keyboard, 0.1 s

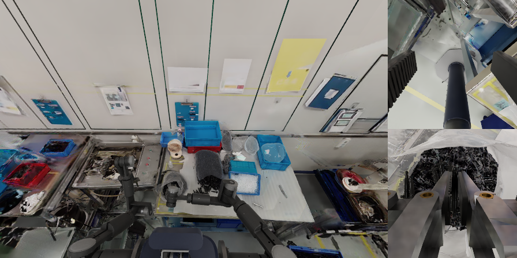R -160 1180 542, -11 75 65, 90 -20 38, 7. L -449 1154 506, 1 100 -6, 78 3 63, 74. Camera 1315, 0 71 70, 100 -1 0

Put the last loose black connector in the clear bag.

R> a1 f4 w4 x7
